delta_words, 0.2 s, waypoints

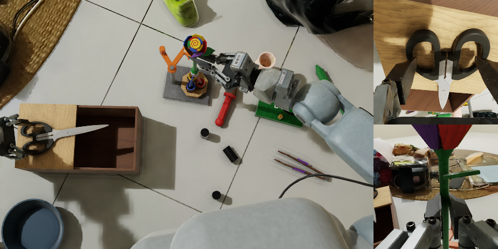R 15 1102 344, -89 18 42, 42 0 91, 9. L -393 1282 182, 44 90 8, -18 -1 98, 66. Camera 1435, 0 99 17, 100 0 0

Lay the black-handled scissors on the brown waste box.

R left 25 up 40 near 32 ccw 2 tipleft 1 close 9 L left 1 near 1 tipaway 0 open 1
